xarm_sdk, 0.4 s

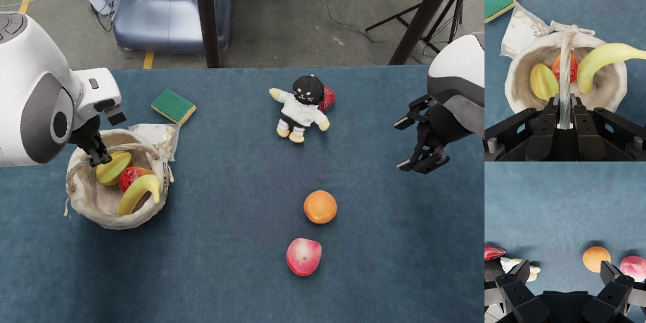R 444 -335 203, 4 34 -94, -99 12 0, 85. L 420 259 222, -1 0 -100, -88 -47 1, 11. Camera 118 -26 857, 41 2 -91, 1 -100 -1
right.set_servo_cartesian([443.9, -334.6, 202.5, 179.9, 20.2, -97.0])
right.set_gripper_position(850)
left.set_servo_cartesian([420.1, 259.2, 221.6, 179.4, 0.1, -62.2])
left.set_gripper_position(112)

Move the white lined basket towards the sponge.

right.set_servo_cartesian([443.8, -334.5, 202.8, 180.0, 20.2, -97.0])
left.set_servo_cartesian([419.5, 186.7, 240.5, 179.9, 0.3, -53.8])
left.set_gripper_position(5)
